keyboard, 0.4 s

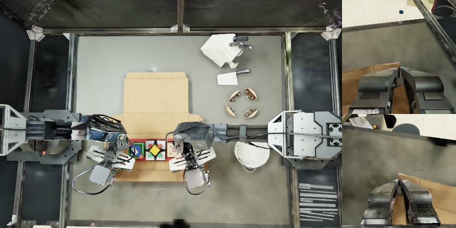R 76 790 -136, 30 65 -69, -95 11 -30, 2. L -242 786 -134, -31 65 -70, -94 -12 31, 2. Camera 860, -3 99 10, 100 3 0

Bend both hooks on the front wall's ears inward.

R> w1 x2 L> w1 x2
